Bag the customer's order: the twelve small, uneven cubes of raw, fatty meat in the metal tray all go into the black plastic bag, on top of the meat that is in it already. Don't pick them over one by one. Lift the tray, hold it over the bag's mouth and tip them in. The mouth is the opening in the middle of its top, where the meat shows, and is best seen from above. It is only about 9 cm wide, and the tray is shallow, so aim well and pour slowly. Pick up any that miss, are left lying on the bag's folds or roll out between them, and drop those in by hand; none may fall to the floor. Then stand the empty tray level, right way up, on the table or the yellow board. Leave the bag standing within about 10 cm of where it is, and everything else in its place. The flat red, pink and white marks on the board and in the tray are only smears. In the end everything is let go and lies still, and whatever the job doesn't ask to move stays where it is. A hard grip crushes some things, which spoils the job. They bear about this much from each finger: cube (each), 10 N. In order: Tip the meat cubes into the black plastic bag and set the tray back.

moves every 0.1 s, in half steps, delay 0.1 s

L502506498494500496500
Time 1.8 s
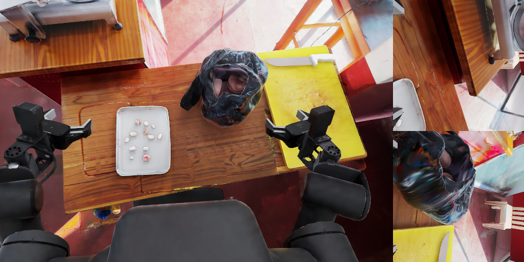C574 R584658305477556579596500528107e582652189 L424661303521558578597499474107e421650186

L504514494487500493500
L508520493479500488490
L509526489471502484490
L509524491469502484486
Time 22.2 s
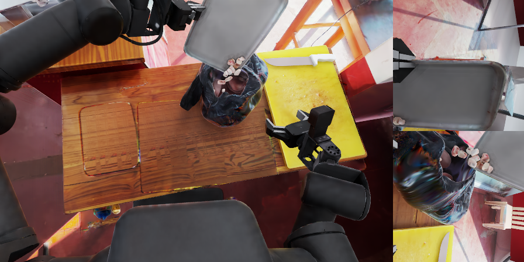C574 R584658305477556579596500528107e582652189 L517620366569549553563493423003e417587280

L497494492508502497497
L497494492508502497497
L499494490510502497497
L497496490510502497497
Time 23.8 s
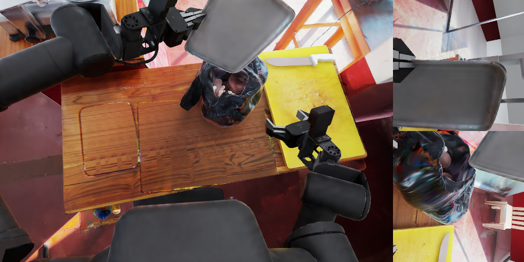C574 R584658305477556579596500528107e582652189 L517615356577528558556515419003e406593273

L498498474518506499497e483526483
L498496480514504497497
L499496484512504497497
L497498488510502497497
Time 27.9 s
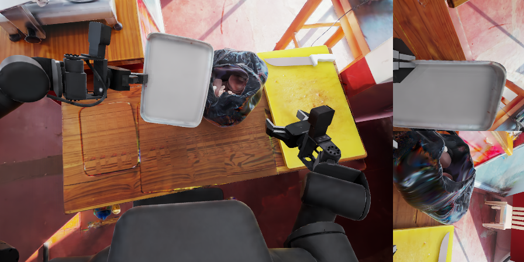C574 R584658305477556579596500528107e582652189 L474654328560571536579454461003e385597250

L465548469473494494497
L464548469474494496497
L465550469474494496497
L465554465473494494497
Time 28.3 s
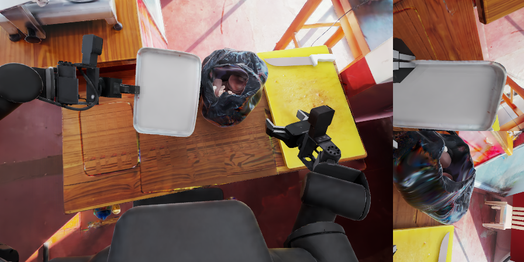C574 R584658305477556579596500528107e582652189 L467664322561575526579445473003e384599247

L463554463473494494497
L465554461472494496497
L467554458471494494497
L469554458473496494497
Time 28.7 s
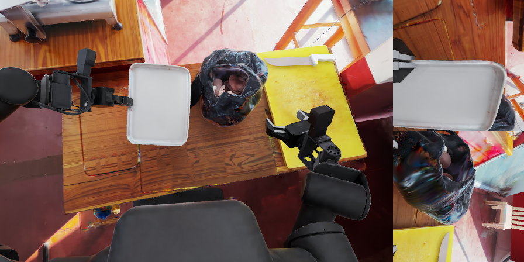C574 R584658305477556579596500528107e582652189 L459674315562577515578439487003e384601246

L482534473484498497497
L482530471486498497497
L479538459483496493497
L468552450480494496497
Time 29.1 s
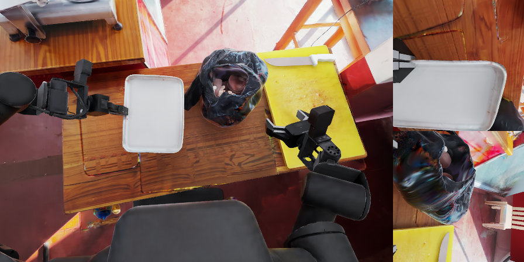C574 R584658305477556579596500528107e582652189 L454682309564576507577436496003e383602245

L477534468488498497497
L481530467494498496497
L477538460496496496497
L468550446494496498497e489514465
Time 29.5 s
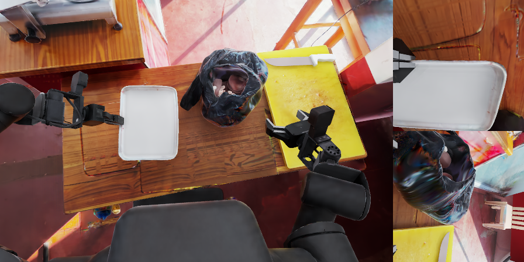C574 R584658305477556579596500528107e582652189 L449690302565576505576435502003e382604242

L483532461e494512476
L488532471
L488536473500498498497
L483542467
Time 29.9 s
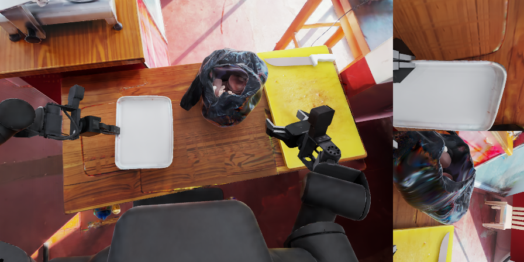C574 R584658305477556579596500528107e582652189 L444698296564576506576435504003e381605237

L490528475
L497524486
L497526492
L503524492
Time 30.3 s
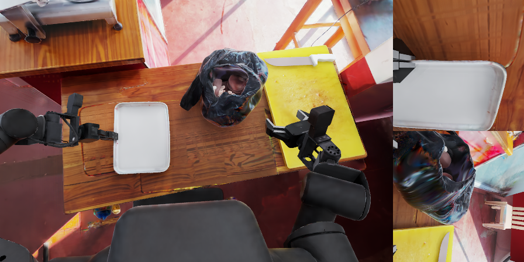C574 R584658305477556579596500528107e582652189 L442704293564576506576436504003e381607236

L505520492
L504514494
L504512494
L506510498
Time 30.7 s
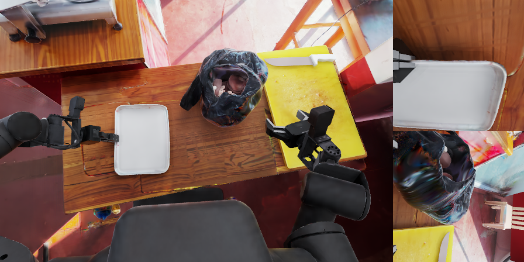C574 R584658305477556579596500528107e582652189 L442707292564576506576436504003e382608237

L506510498
L506510498
L504508496
L506506496
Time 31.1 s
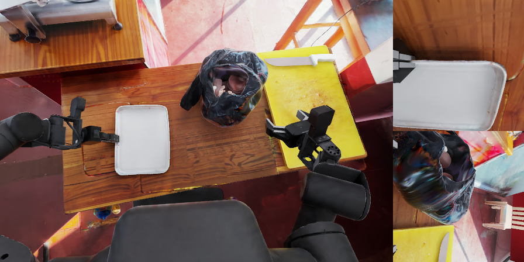C574 R584658305477556579596500528107e582652189 L442709292564576506576436504003e382609237

L506504498
L506502498
L504500496
L504500496
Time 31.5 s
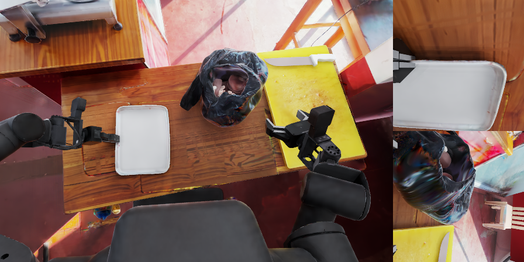C574 R584658305477556579596500528107e582652189 L442710292564576505576435504003e382609238

L504500496
L504500498
hold
hold
hold
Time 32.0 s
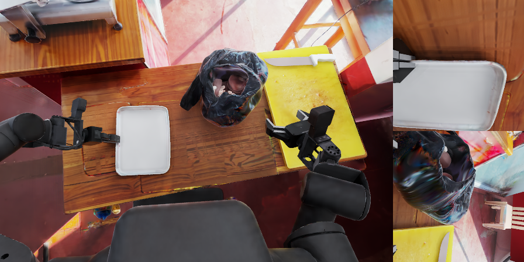C574 R584658305477556579596500528107e582652189 L443710292565576505576435504003e382610238

L502498500500498500514
L504496500500498500505
L500490500500500500510
L496484500500500500505
L482468501500498500509
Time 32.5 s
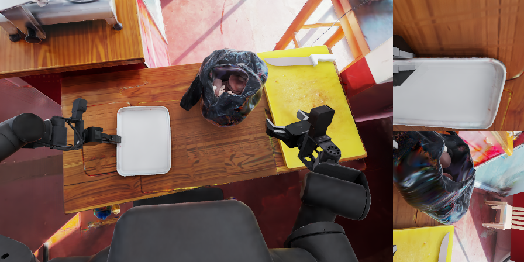C574 R584658305477556579596500528107e582652189 L443708291565576505575434505014e382608237

L468458502500498502506
L450434504502500502516
L444414500502500502514
L436404503502498502523
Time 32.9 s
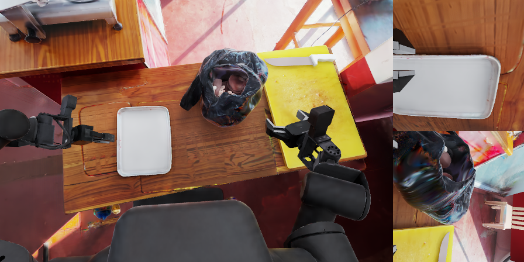C574 R584658305477556579596500528107e582652189 L435696290565575504575434505030e378602232

L438402503502498502516
L450422506502498502517
L462442505502500502510
L480470504502500500506
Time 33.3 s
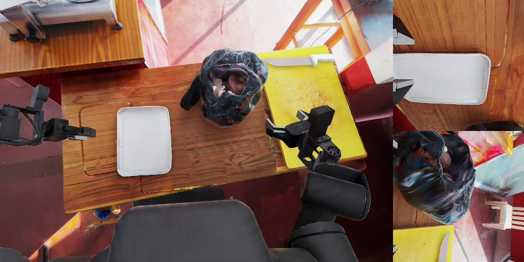C574 R584658305477556579596500528107e582652189 L426680290565576504575434505051e375595227

L488490505
L494502500
L496502500
L496502500
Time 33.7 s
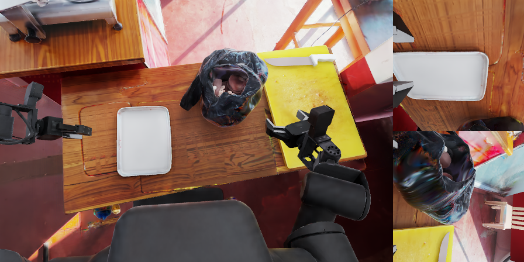C574 R584658305477556579596500528107e582652189 L425678290566575505575434505053e375594226

L496502500
hold
hold
hold
